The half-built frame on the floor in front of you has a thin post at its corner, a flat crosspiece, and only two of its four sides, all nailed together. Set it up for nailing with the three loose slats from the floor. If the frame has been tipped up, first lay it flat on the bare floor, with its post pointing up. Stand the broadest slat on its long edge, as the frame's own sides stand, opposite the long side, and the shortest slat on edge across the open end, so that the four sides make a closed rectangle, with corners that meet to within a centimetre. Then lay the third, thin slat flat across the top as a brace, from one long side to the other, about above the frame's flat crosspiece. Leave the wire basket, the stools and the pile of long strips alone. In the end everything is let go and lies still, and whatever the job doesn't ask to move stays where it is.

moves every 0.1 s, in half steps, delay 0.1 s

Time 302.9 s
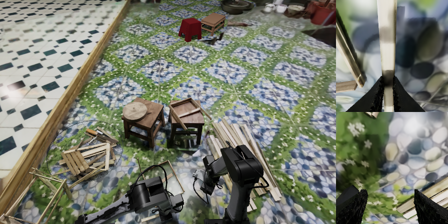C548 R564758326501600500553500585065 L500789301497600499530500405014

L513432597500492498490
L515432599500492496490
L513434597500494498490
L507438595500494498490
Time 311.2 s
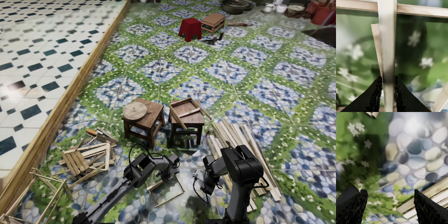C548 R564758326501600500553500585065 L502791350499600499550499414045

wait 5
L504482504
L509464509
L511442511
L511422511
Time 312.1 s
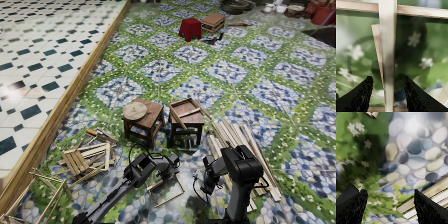C548 R564758326501600500553500585065 L502790351500600499550499414046

L500404500
L492388493
L478376478
L468374468
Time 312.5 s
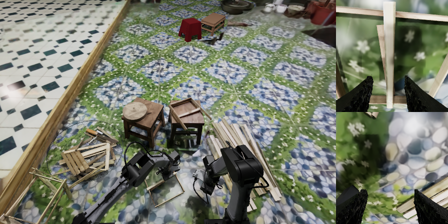C548 R564758326501600500553500585065 L501778350500600500550500414046

L468386468
L470398470
L480430478
L481458481
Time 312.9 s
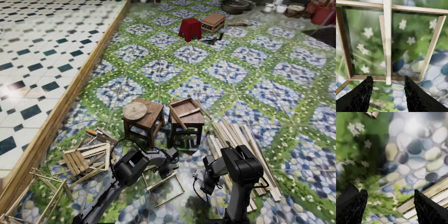C548 R564758326501600500553500585065 L499765348501600501550500414046

L485478485
L485484485496500504500
L485482487
L487482487
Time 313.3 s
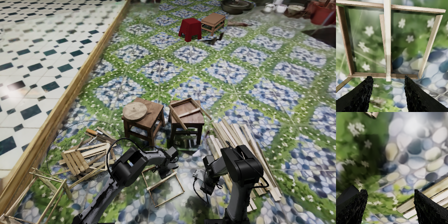C548 R564758326501600500553500585065 L498763347501600500550500414046

L491482489
L498482496
L500488500
hold
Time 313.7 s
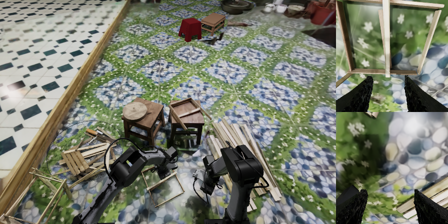C548 R564758326501600500553500585065 L497761346500600500550500414046

L498504496
L498504496
L498504498
hold
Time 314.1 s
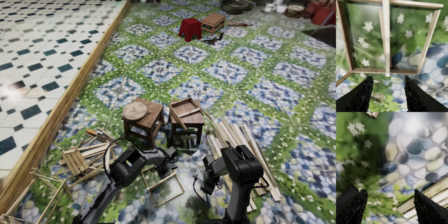C548 R564758326501600500553500585065 L497760346500600499550499414046

hold
hold
hold
hold
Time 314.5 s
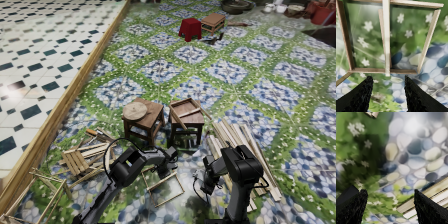C548 R564758326501600500553500585065 L497760346500600499550499414046

hold
hold
hold
hold
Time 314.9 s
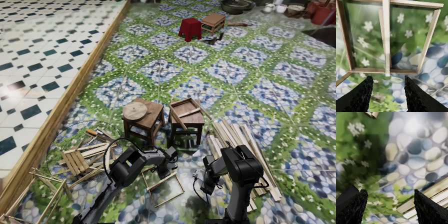C548 R564758326501600500553500585065 L497760346500600499550499414046

hold
hold
hold
hold
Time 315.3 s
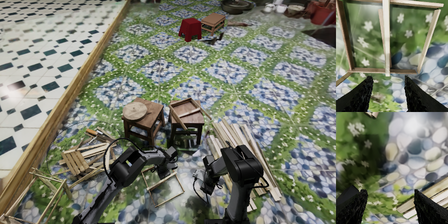C548 R564758326501600500553500585065 L497760346500600499550499414046

done
